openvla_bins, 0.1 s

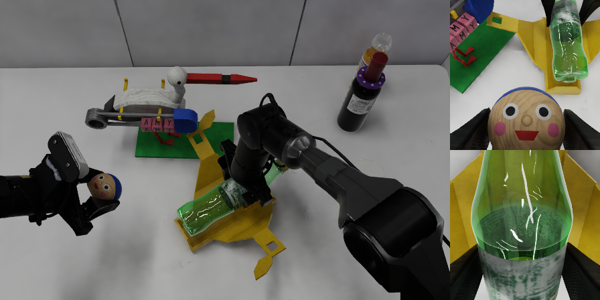R 29 78 852, -14 53 83, 53 75 -39, 60. L -204 68 716, 57 3 82, 53 75 -40, 55. Camera 879, 0 -46 -89

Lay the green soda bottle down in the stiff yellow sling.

128 130 134 128 128 128 122 128 128 128 128 128 128 112
